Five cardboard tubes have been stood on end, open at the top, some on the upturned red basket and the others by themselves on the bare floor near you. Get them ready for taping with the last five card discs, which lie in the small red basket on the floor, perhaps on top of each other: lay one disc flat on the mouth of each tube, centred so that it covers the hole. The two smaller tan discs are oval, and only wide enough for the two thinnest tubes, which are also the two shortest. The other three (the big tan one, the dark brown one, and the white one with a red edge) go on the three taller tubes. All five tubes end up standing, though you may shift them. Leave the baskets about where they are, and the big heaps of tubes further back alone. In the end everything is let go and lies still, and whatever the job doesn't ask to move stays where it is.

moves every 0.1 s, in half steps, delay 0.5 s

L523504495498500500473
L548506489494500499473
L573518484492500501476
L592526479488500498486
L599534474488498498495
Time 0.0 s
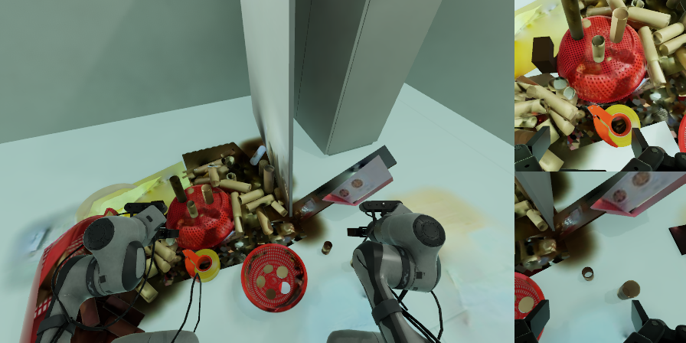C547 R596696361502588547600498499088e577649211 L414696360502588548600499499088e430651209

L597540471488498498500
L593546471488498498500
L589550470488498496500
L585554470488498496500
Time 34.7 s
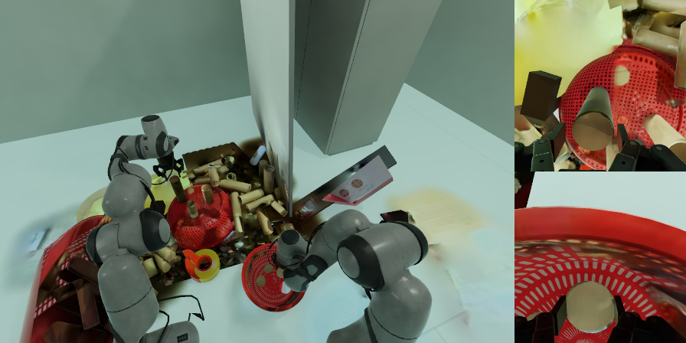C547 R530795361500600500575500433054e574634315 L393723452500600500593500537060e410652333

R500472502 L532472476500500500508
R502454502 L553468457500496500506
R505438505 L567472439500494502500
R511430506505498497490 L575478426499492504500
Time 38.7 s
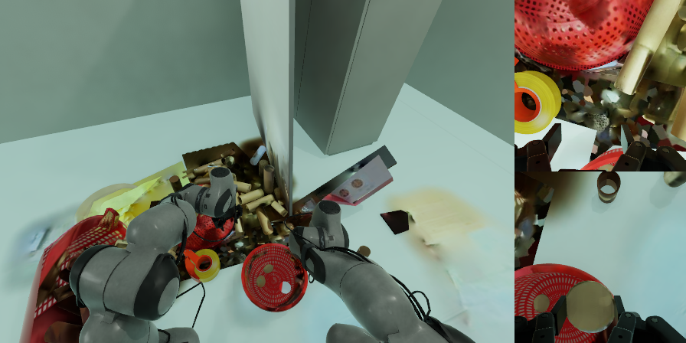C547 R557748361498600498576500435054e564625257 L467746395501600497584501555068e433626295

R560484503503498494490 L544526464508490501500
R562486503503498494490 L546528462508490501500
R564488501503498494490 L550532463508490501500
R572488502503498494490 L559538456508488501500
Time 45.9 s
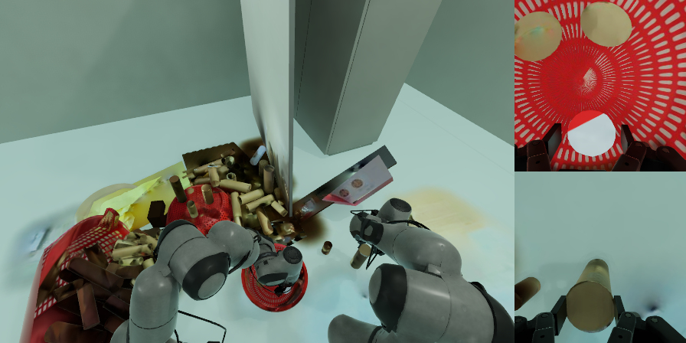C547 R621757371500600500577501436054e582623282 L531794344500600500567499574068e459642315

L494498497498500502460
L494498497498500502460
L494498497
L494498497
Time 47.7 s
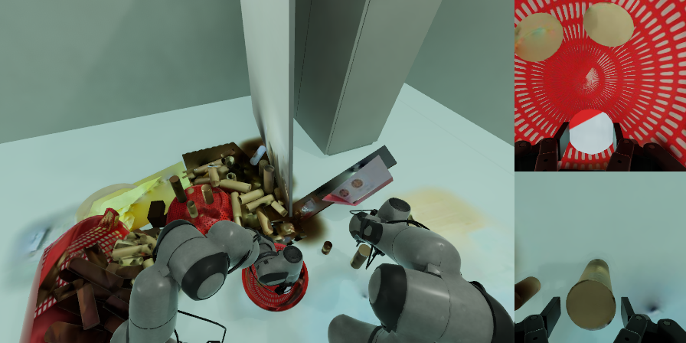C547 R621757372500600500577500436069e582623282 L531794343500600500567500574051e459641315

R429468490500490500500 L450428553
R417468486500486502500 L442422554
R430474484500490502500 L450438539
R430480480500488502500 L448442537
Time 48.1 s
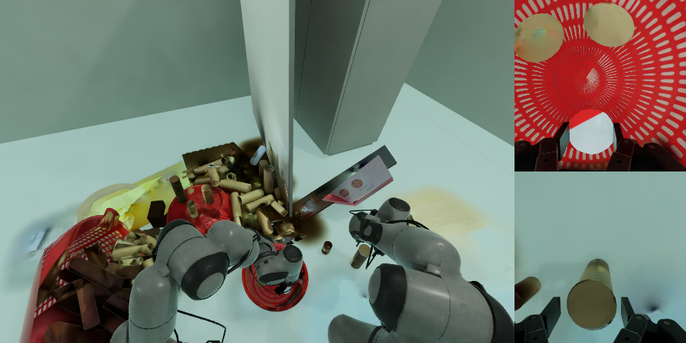C547 R621757372500600500577500436069e581623282 L530793344500600499568501574051e458641315

R428486480500484502500 L448444539
R420490481500480502500 L443440546
R434492482500484502500 L452450540
R432492482499482504500 L447450543504502501490
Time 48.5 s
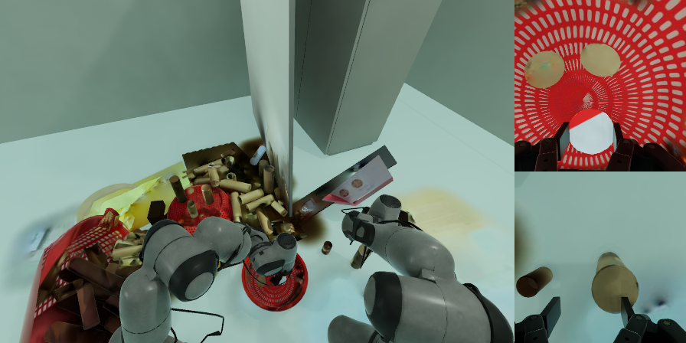C547 R612754373501600500580499441069e578622279 L525785352500600498567501574051e452637312

R430494480501480504500 L445448543
R422494481501476504500 L442444550
R436494481501480504500 L452454542
R436496483502478502500 L451452546
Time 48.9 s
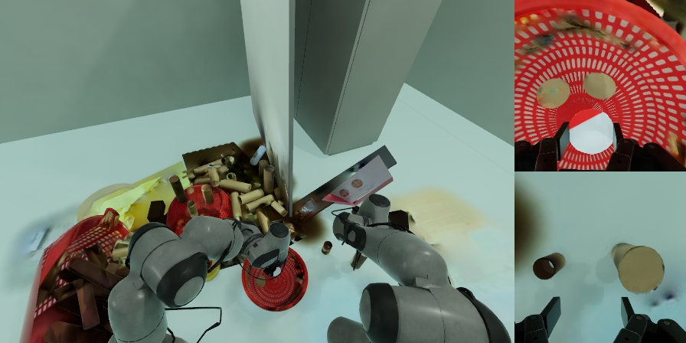C547 R603753372501600500585499447069e575622276 L518777358500600498568501574051e447633308

R434498482502478502500 L451450550
R424500483502474502500 L445446557
R437500485501478504500 L454454550
R435500487501478504500 L452454554504502501490
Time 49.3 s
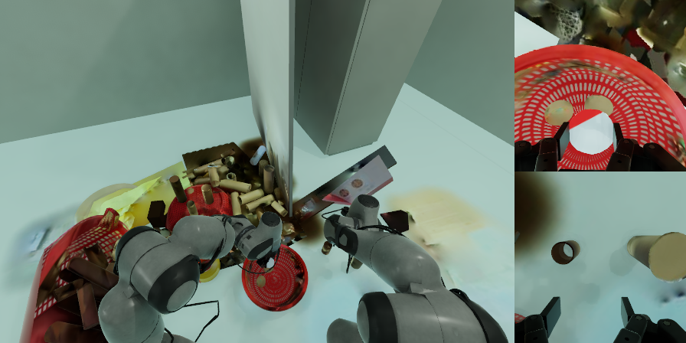C547 R593753372501600499589499454069e573622273 L511771365500600498568501573051e443630304

R435502487501478504500 L449452557
R427506488502474502500 L444448565
R439504489502478502500 L454456556
R437508489501478504500 L453456558
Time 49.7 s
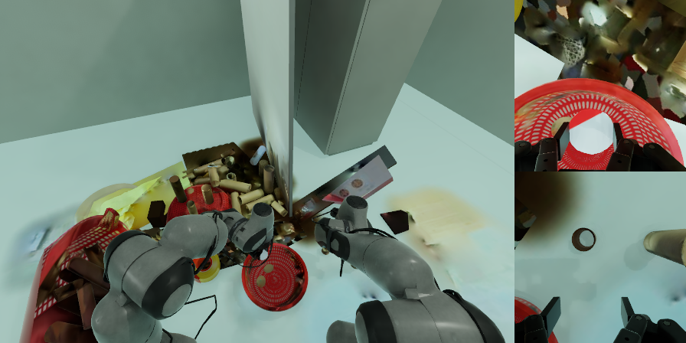C547 R583753371501600499593498462069e572622271 L503765372500600498568501573051e441628301

R435510491503478505500 L451456560
R428512492503476505500 L446452567
R440512494503480505500 L454458556
R438516495501478504500 L451458558
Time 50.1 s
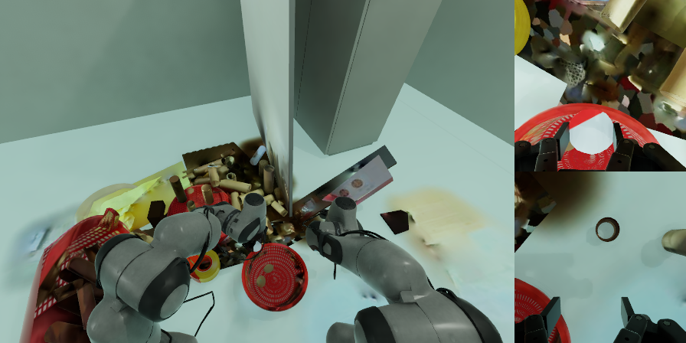C547 R574754370502600499596498471069e571622271 L496759380500600499569501572051e439627299

R434518497501476504500 L449458559
R426522496501474504500 L444454567502500498490
R438518497501478506500 L453460558
R436518499501478506500 L451462560
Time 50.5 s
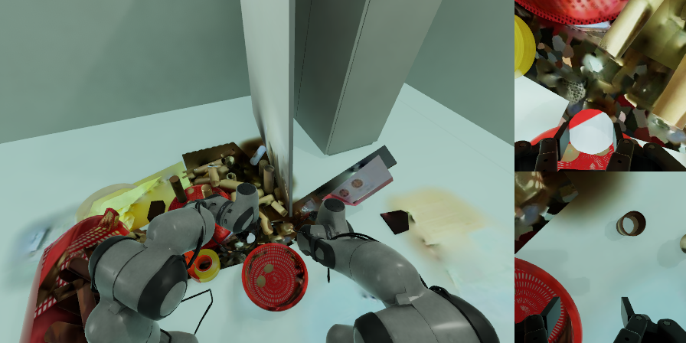C547 R565755369502600499598498480069e570623270 L489754387500600499569501572051e437627299

R433518503501478506500 L451462564
R423520501501474506500 L445460571
R435516503499478504500 L455468562
R433518505499478504500 L454472566500500500490
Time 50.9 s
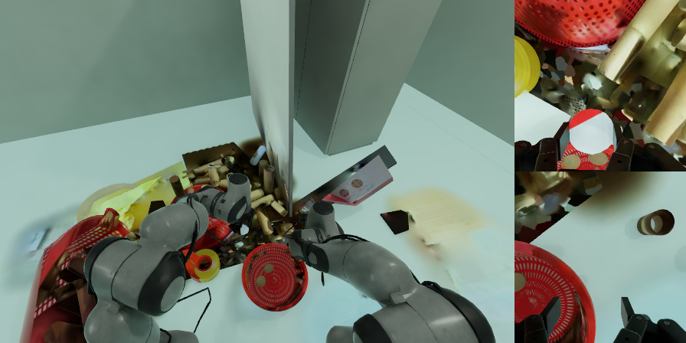C547 R556757367502600499599498490069e570623272 L481749395500600499570500572051e435627300

R432520507499476504500 L452476570
R426524508499474504500 L444474579
R438522507499478504500 L454480570
R436524507500478502500 L449480574
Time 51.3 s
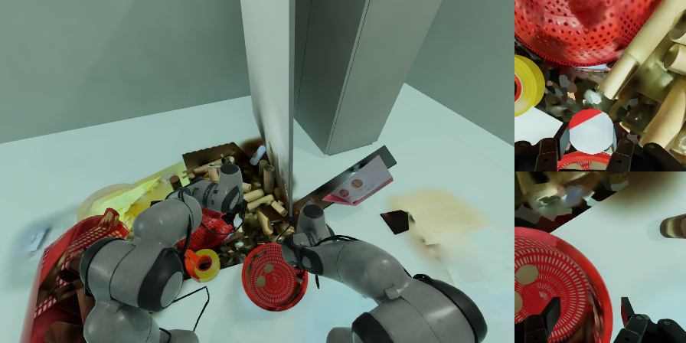C547 R547760366502600500600498499069e570623274 L473743402500600500570500572051e433627300

R434526507500478502500 L445480577
R426530506500476502500 L438476584502502502490
R439526505500482502500 L445482573
R437530505499482504500 L441484576
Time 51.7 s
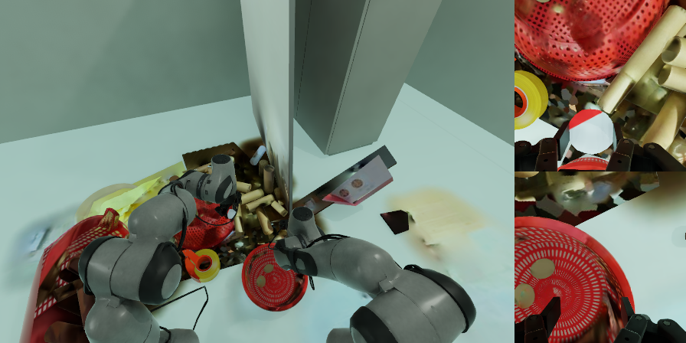C547 R538763366501600500600499509069e569623278 L466738410501600500570500571051e432628303

R436534507500482502500 L438486580
R432538507500480502500 L434484583
R439534505500484502500 L441488576
R447536505499486504500 L445498571
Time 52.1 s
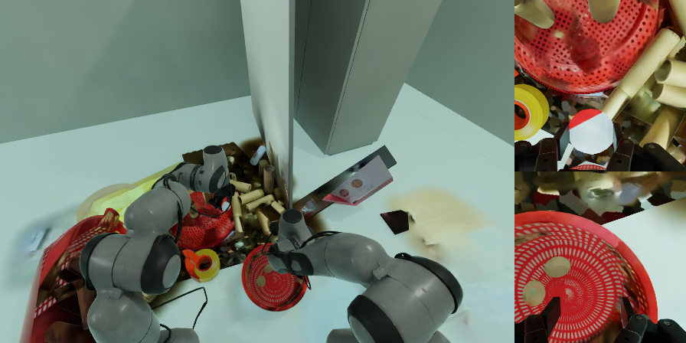C547 R530766365501600500598499520069e569624285 L459734418502600499570499571051e430630307

R457534506499486504500 L450504566
R465532507500488502500 L455508560501500506490
R469530506500490502500 L458508555501500506490
R473526508500492502500 L463508549501500506490
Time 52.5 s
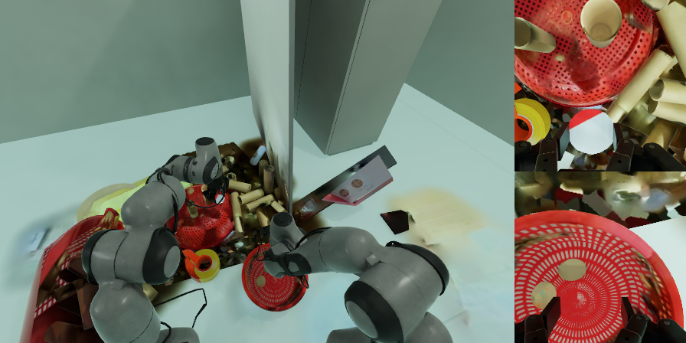C547 R521771365502600500595498530069e569625293 L451730427503600499571498571051e427633313

R479522509500492502500 L466508544501500506490
R482518510500494502500 L468506540501500506490
R484516510 L468506538501500506490
R485516508502494500500 L469506536503500507490
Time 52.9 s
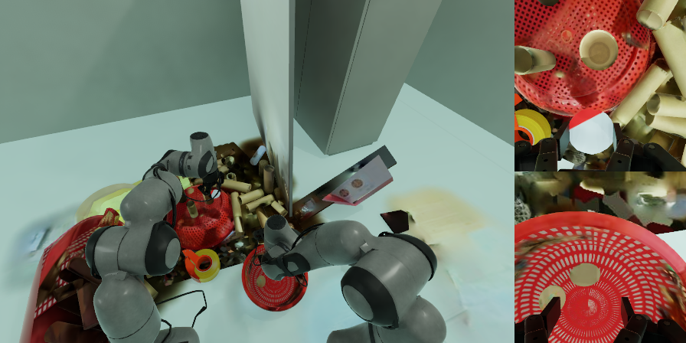C547 R517775365501600500593499536069e569627299 L446730432503600499571498571051e426635317

R485516508502494500500 L469506536503500508490
R487512506 L471506530503500508490
R489510507 L476506527501500508490
R493506509 L479506523501500506490
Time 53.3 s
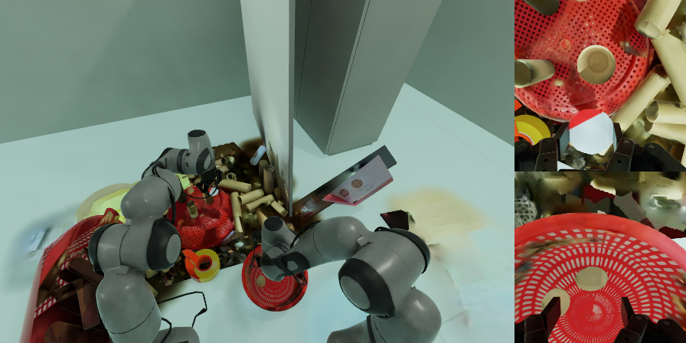C547 R514778364500600499592500539069e569629303 L444730435503600499571498570051e425637320

R495504509 L481506522501500506490
R495502509 L481506520503498507490
R497502508 L481506520503498507490
R497502506 L486506516501498506490
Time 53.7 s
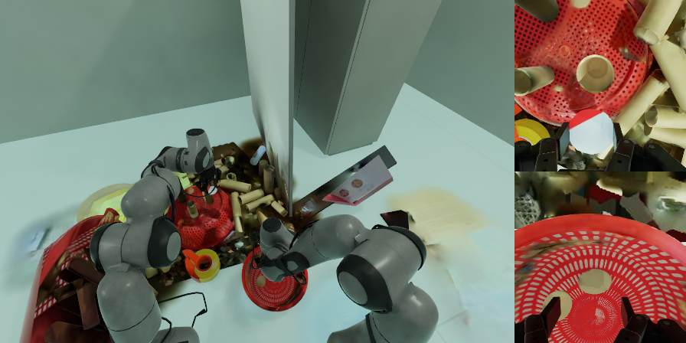C547 R513780364500600499591500541069e569630306 L442730438503600499571498570051e424639321

R497502504 L492506513
L499504508
L503502505
L504498501
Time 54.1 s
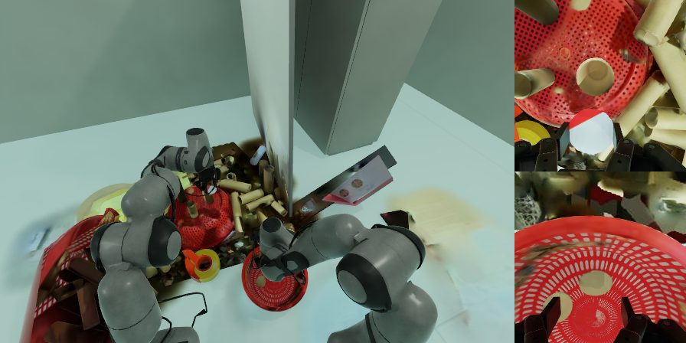C547 R513780365500600500591500541069e569630306 L441730438502600499572499570051e424639322

L502498498
L501498496
L499498496
L499498496
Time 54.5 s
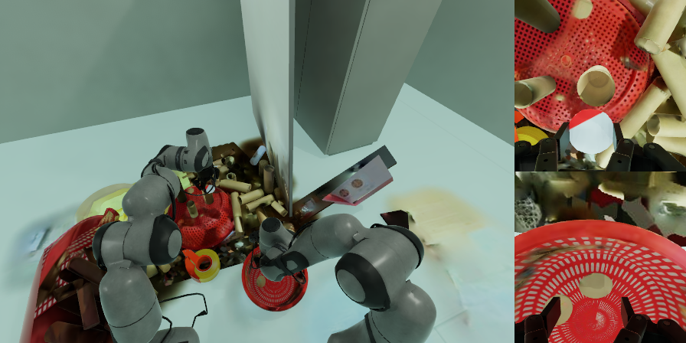C547 R512780365500600500591500541069e569630307 L439731440501600500572500570051e424640324

hold
hold
hold
R502522500 L482502516
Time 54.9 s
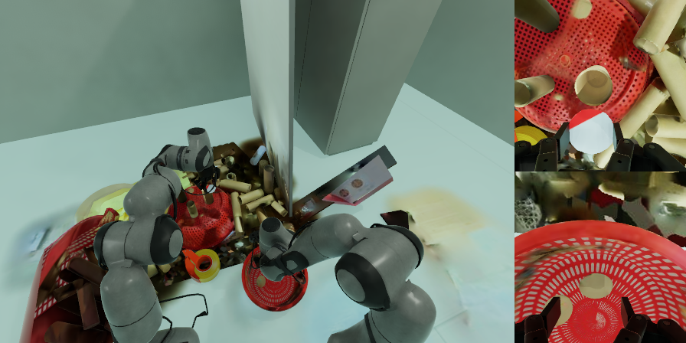C547 R512780365500600500591500541069e569630307 L440731441500600500571500570051e424641324

R502540502 L469506532
R502546500 L464510537
R500552498 L470518540
R498548500 L477522537
R496542501 L483522532500506498490
R493536503 L486518528500506498490
R493528503 L488514525500506498490
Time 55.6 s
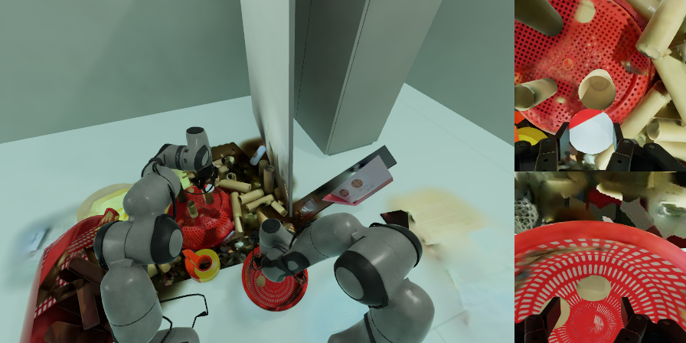C547 R513783366501600501591499542069e569631309 L437730442499600500570501571051e424641325

R495524503 L491514519500506498490
R495522503 L494518513500506498490
R498522502 L497520510500506498490
R498522502 L497522510500506498490
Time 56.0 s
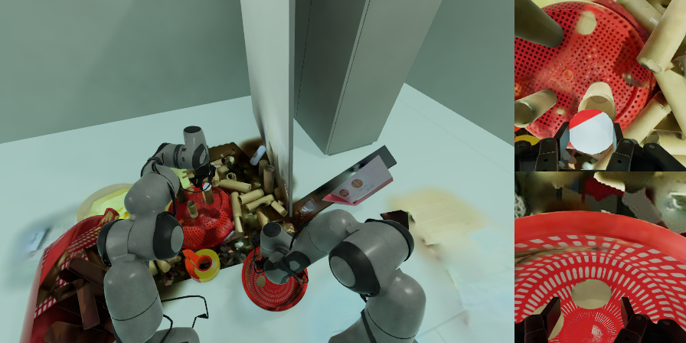C547 R513789365500600500591500541069e568635314 L433733446499600500569501572051e423644328

R498516502 L499518510502506498490
R498510502 L498514512503506496490
R498506502 L498510512503506496490
R498502502 L498506512503506496490
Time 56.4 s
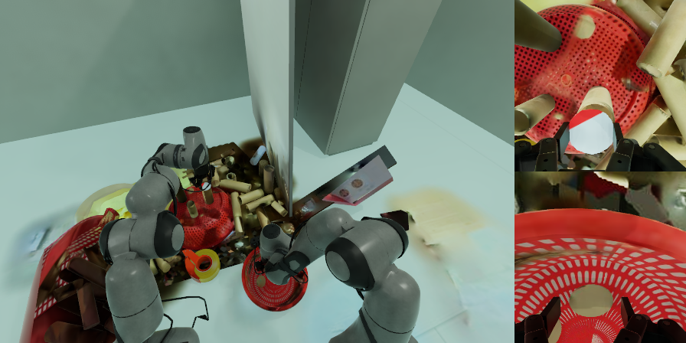C547 R513793366500600500591500541069e567637318 L432734447499600499569501572051e423646330

L498506512503506496490
L498506512503506496490
L498506512
L501506510
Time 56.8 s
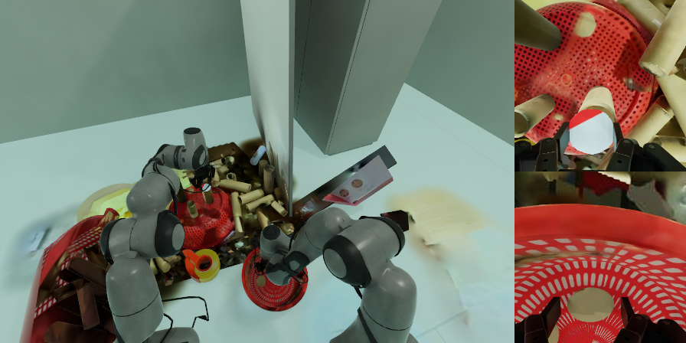C547 R513795366500600500591500541069e566638319 L432736447499600498569502572051e422647330

L503504508
L503500505
L506498501
L506498499
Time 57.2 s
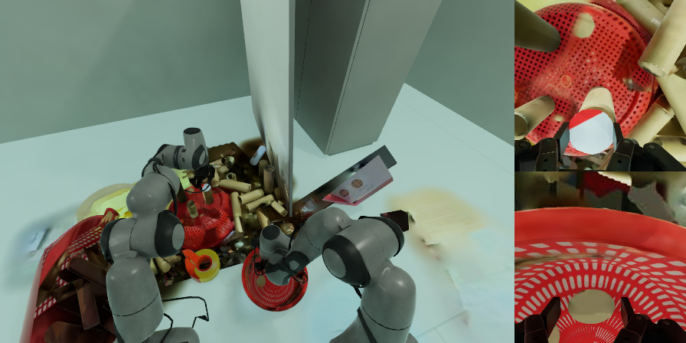C547 R513795366500600500591500541069e566638319 L432736447499600498571502571051e422647331

L506498499
L504498499
hold
hold
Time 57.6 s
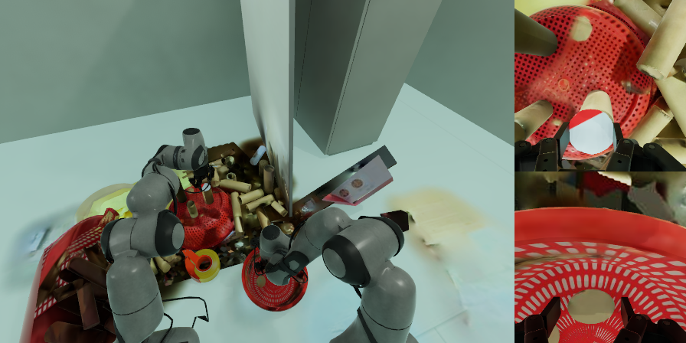C547 R513795366500600500591500541069e566638319 L431737449500600499571501570051e422648331

hold
hold
hold
R500500500500500500460 L500500498500500502515
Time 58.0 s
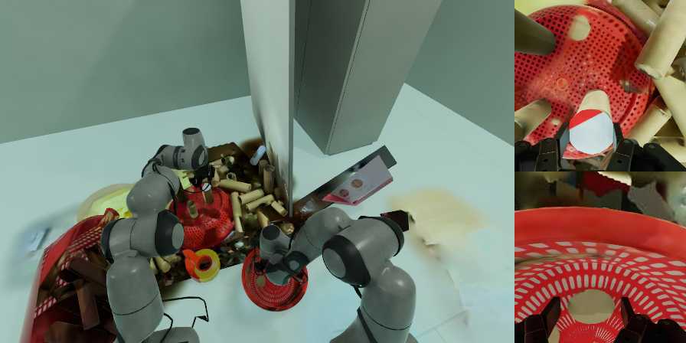C547 R513795366500600500591500541069e566638319 L432737449500600500571500570051e422648331

R500500500500500500460 L500500498500500502515
R500500500500500500460 L500500498500500502515
R507504497498500498460 L500500498500498502509
R510506497496502497460
R510506497496502497460
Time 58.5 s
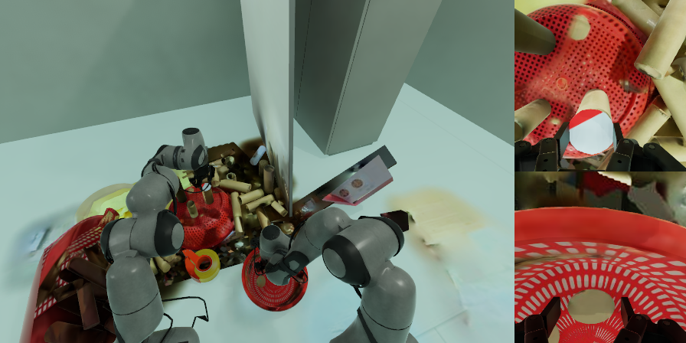C547 R513795366500600500591500541068e566638319 L432737449501600500571500570051e422648331

R510506497496502497460
R510506497
R510506497
R510506497
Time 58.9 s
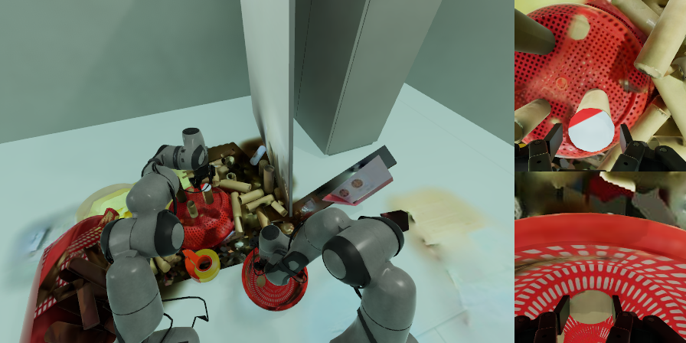C547 R511794366499600501591500542050e566638319 L432737449501600500571500570066e422648331

R511506495
R511506495
R511506495 L496500497
R511506495 L494500497
R511506495 L494500497
R510506497 L494500497
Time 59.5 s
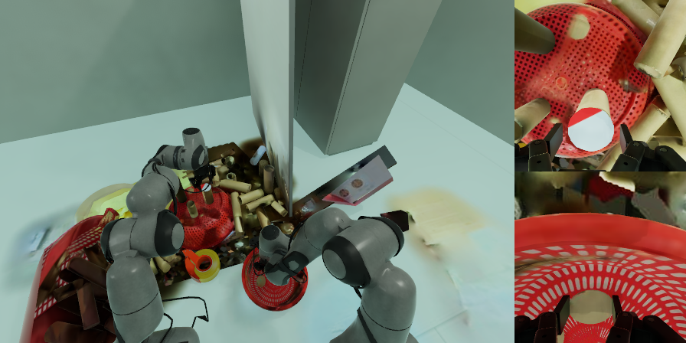C547 R511794366499600501591500542050e566638319 L432737449501600500571500570066e422648331

R510506497 L496500497
R511506495
R511506495
R510506497
R512486498 L513488480
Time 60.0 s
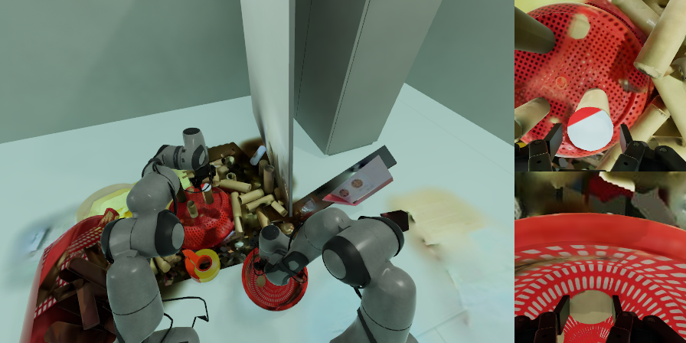C547 R511794366499600501591500542050e566638319 L432737449501600500571500571066e422648331

R512466498 L526476461
R519442497 L541476439
R518420499 L553478423502496498500
R520404499 L563484412503494496500
R521420493 L550490430503494496500
R532422488503494496490 L549498428503494494500
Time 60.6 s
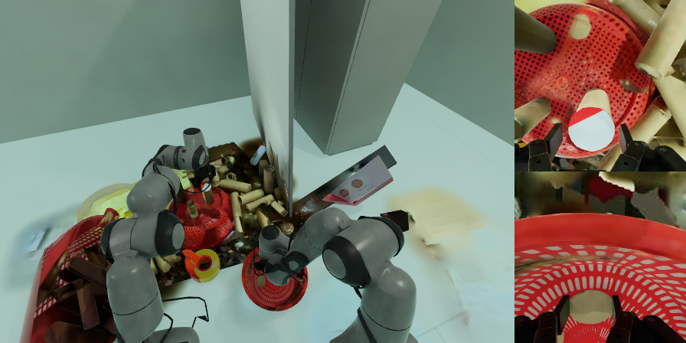C547 R512794366499600501591500541050e566638319 L433737448500600499571501571066e422647330

R541424484500494498490 L551506426503492494500
R547420484500494498490 L560512420503492494500
R542434486501494496490 L549508436503494494500
R548434487501494496490 L552508435503494494500
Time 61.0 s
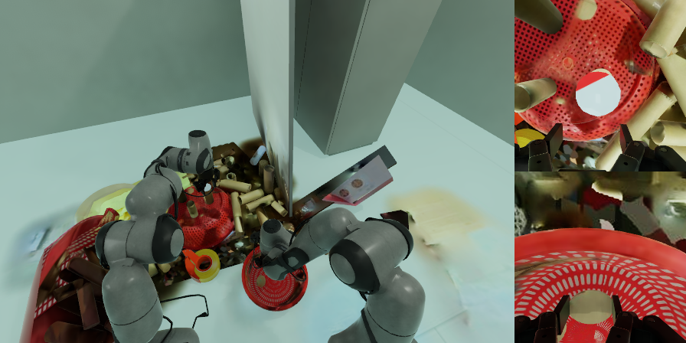C547 R512787368499600499592501539050e569635314 L439734439498600499570502571066e425641324

R553436485501496496490 L554510431503492494500
R561432486 L561514424503492492500
R550444487 L551510441503492492500
R556446488502494498490 L551512439505492495500
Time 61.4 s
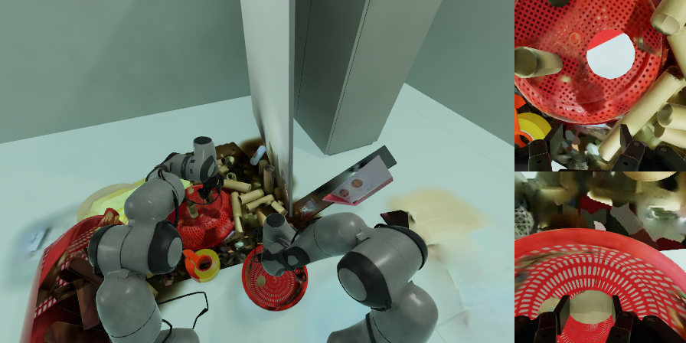C547 R515778369498600499592502539050e570630305 L445735429497600498568503573066e427635317

R561450486502494498490 L552514435505492495500
R570448490500494498490 L559520428505492495500
R560456490 L551514441503494494500
R564460491 L551514441503492494500
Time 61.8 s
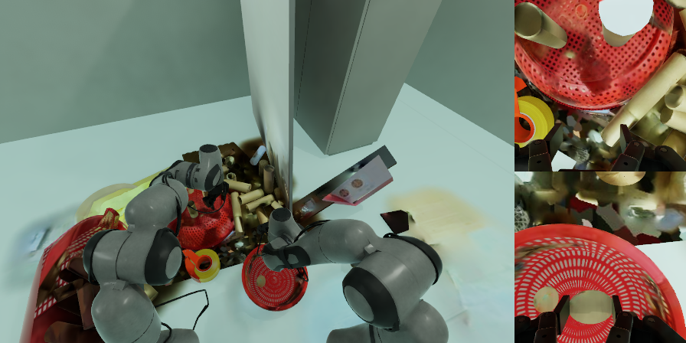C547 R521770370499600499592501539050e570626296 L452738420498600498566503575066e429631310

R566464489 L553516439503492494500
R574464490 L558520432505490495500
R560470488 L548516444505492495500
R562472491 L551516443505492495500
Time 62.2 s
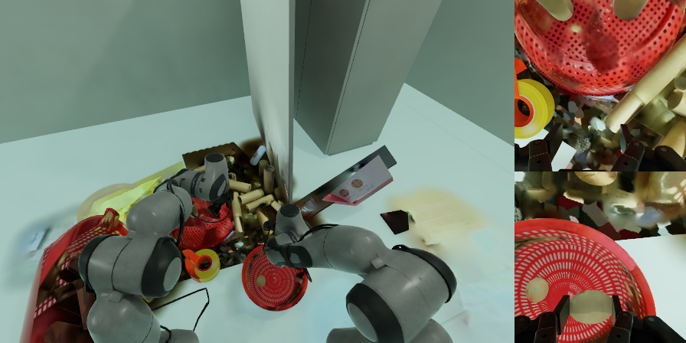C547 R528764370499600499592501540050e570624288 L459741410498600498563503577066e431629304

R564476489 L553518439503492494500
R572478490 L558524432503492494500
R558480490 L548518448503494494500
R560484490 L550520447505492495500
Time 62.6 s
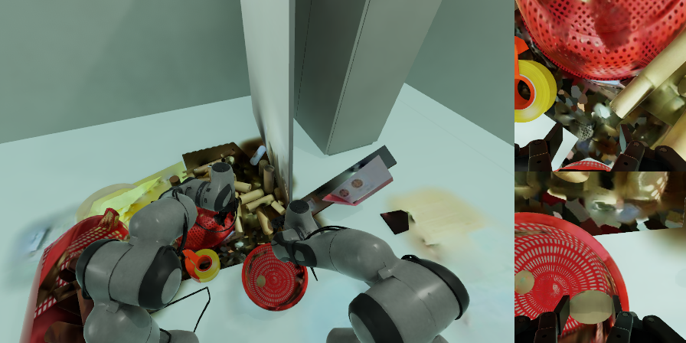C547 R538760372500600499592500540050e570623283 L465745401498600498561503579066e433627300

R562486491 L550520445505492495500
R570488490 L558526435503490494500
R556490490 L548518448503492494500
R558492490 L550520447503492494500
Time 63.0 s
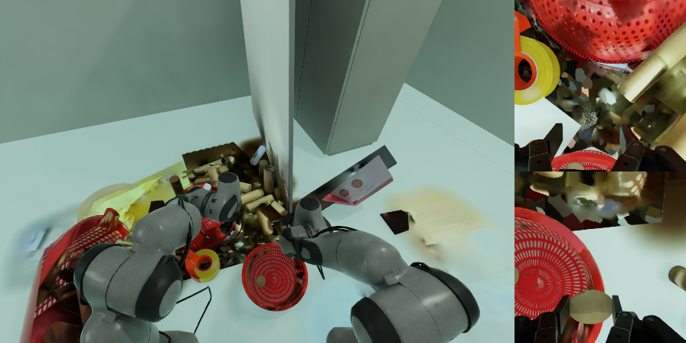C547 R547758373501600500592500540050e571623279 L472749392498600498558503581066e434626295

R560496490 L552524445505492495500
R570498492 L557530437505490495500
R558498492 L547522450503492494500
R559502494502494500490 L548524448503492494500
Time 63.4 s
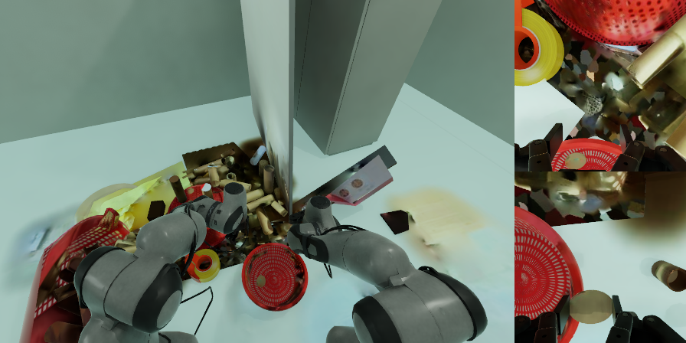C547 R556757374501600500592500540050e572623278 L478753383498600498556503583066e436625292

R561508497502494498490 L550528448503492494500
R569514500502492498490 L557534441503490494500
R555512500502492498490 L547526452503492494500
R556520504502492500490 L549532452503492494500
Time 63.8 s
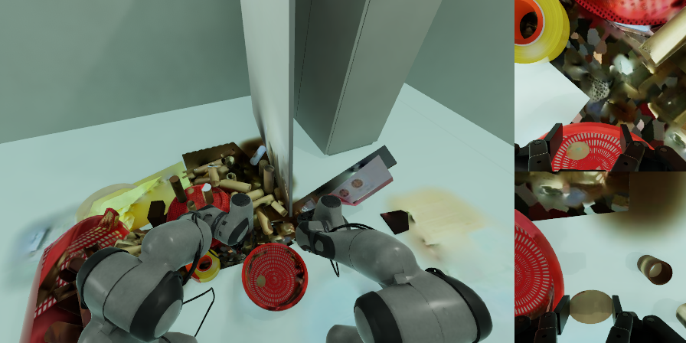C547 R565758375500600499592501539050e573622279 L484758375498600499553502585066e437625290

R558526506502494500490 L551538453503492494500
R562530507502494500490 L554546449503492496500
R550526505502494500490 L548540460501494496500
R542526506502492500490 L545542470501494496500
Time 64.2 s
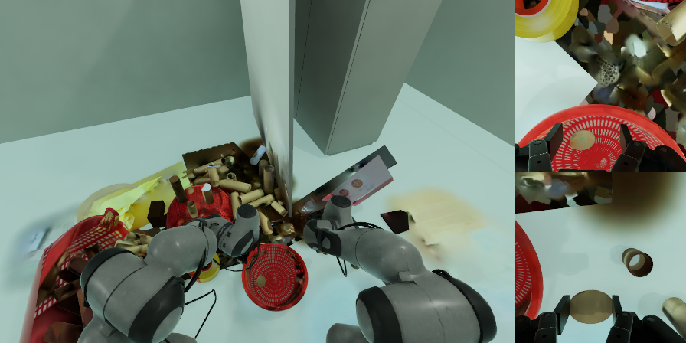C547 R574759375500600499592500539050e574622280 L490763366498600499550502586066e439625289

R533524507504492501490 L539540479501496496500
R529520508504492501490 L536540485501496496500
R527518508502494500490 L534538485501496494500
R523516505502494500490 L534532489501496494500
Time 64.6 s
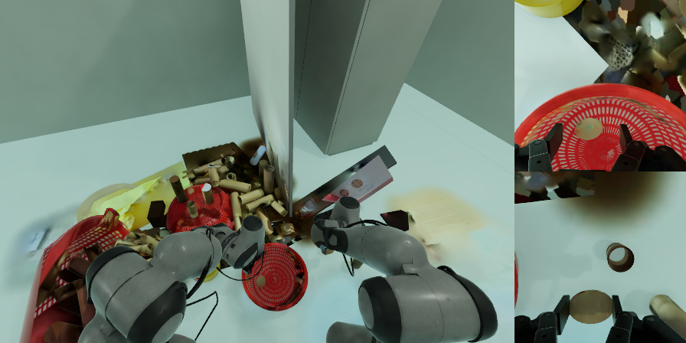C547 R583762375500600498592500539050e577623283 L495769358498600500547501588066e440625289

R519512507502494500490 L529526492
R517508508504494501490 L527522494
R515508510504492501490 L527520496
R517506510504492501490 L525518495
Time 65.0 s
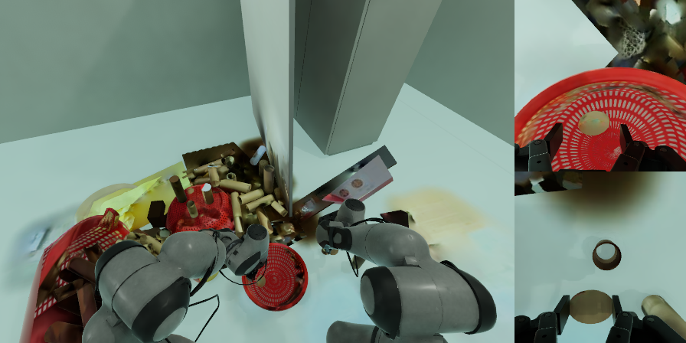C547 R588766376500600499592500539050e579623287 L498774354498600500545501589066e441626293

R517506508502494500490 L525518495
R513504508502494500490 L522514499
R509502509502494500490 L520510503
R505498509502494500490 L517508506
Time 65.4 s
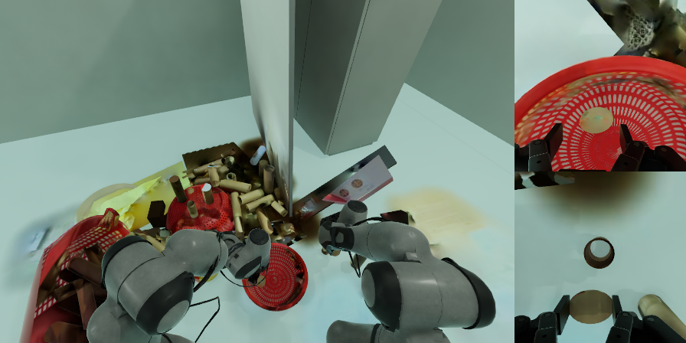C547 R590768376500600499592500539050e580624289 L500777351498600500544501590066e442627296

R505498509504494501490 L517506508
R505496509504494501490 L517504508
R503496508504494501490 L515504506
R503498507 L512502504
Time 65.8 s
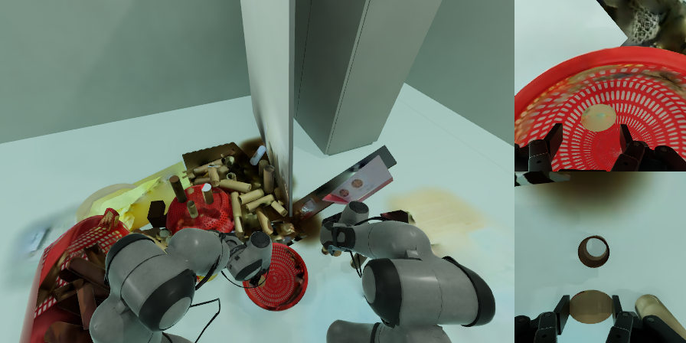C547 R592769375500600498592500539050e581624290 L501779350498600500544501590066e443628297

R499498504 L509500505
L505500505
R496498501 L504498503
R496498499
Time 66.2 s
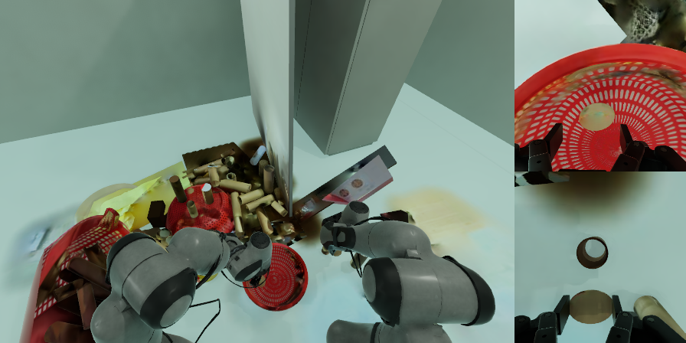C547 R593769376500600499592500540050e581624291 L502780350500600500544500590066e443628298

hold
hold
hold
R486504524 L496518497500490502500
